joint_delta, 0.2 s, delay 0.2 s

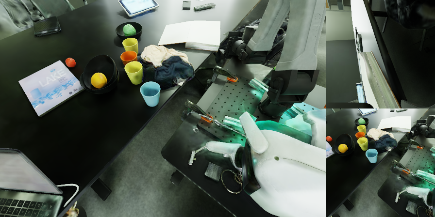R joints -52 133 34 80 1 90, 308 -330 42, 57 -75 -33, -20 26 -94, 74. Camera 121 392 464, 36 -40 -85, -78 -63 -4

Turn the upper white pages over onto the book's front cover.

R497505512527502501500
